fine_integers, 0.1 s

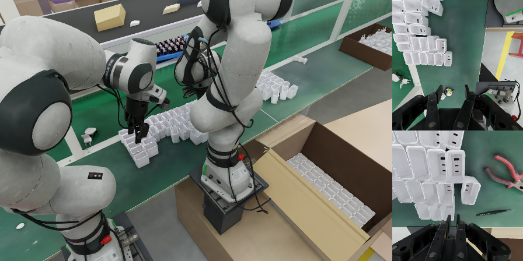R 209 -368 81, -36 0 -93, -1 -100 0, 18. L 201 -6 210, 0 26 -97, -100 0 0, 55. Camera -465 197 901, 57 -41 -71, -58 -81 0
20916,-36834,8110,-30865,153,5706,1785,20079,-560,20999,-20851,20820,2795,5548

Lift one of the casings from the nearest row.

21139,-36741,6722,-30820,416,5720,1834,20079,-561,20999,-20851,20823,2821,5623
